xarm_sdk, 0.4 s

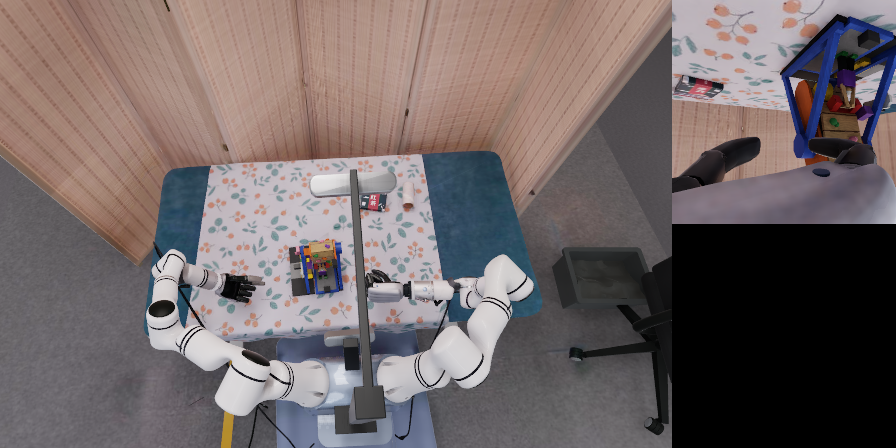R 321 -76 162, 76 37 -53, -44 90 -1, 40, tips -9 94 125, -21 126 150, -26 82 95, -39 82 75, -56 86 66. L 339 275 124, 30 -95 3, 12 1 -99, 54, tips 19 87 124, 37 139 142, 39 81 90, 54 82 79, 65 87 60. Camera -110 31 1359, 46 -1 -89, -7 -100 -2
right.set_servo_cartesian([320.7, -75.8, 161.8, -179.3, 57.9, -153.1])
right.set_gripper_position(334)
right.move_thumb(-9.0, 93.9, 124.9)
right.move_index(-21.5, 126.3, 149.6)
right.move_middle(-26.5, 81.8, 94.8)
right.move_ring(-39.4, 82.2, 75.4)
right.move_little(-56.5, 86.4, 66.4)
left.set_servo_cartesian([338.6, 275.0, 124.3, -88.5, 6.6, -162.4])
left.set_gripper_position(453)
left.move_thumb(19.2, 87.0, 124.4)
left.move_index(36.8, 138.6, 141.7)
left.move_middle(38.9, 81.3, 89.9)
left.move_ring(54.2, 82.1, 78.7)
left.move_little(65.0, 87.1, 60.2)

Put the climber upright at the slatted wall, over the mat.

right.set_servo_cartesian([330.8, -105.1, 165.7, -178.8, 58.4, -151.8])
right.set_gripper_position(395)
right.move_thumb(-8.9, 94.3, 124.3)
right.move_index(-21.5, 125.5, 149.4)
left.set_gripper_position(502)
left.move_thumb(18.9, 87.7, 123.6)
left.move_index(36.8, 138.4, 141.7)
left.move_ring(54.2, 82.1, 78.6)
